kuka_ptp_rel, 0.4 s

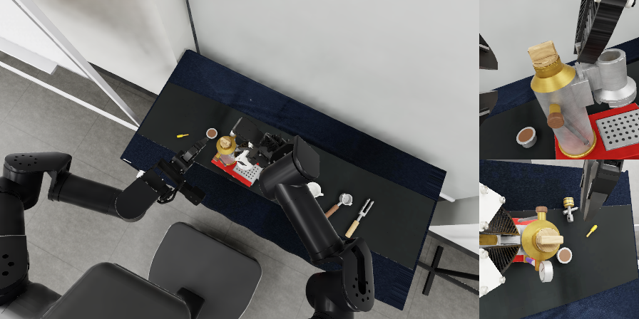R joints -62 -24 69 -87 -16 56 52, 514 47 206, 5 45 -89, 99 -12 0, 12. L joints -45 52 -98 -121 -45 65 -19, 479 170 230, 82 -8 -56, -51 34 -79, 25. Camera 273 -83 1174, 22 12 -97, 45 -89 -1

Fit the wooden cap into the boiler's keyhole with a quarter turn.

R: PTP_REL {A1 0.34, A2 0.12, A3 0.12, A4 0.50, A5 0.14, A6 -0.57, A7 -0.24}
R: GRIP(0.0)
L: GRIP(26.3)
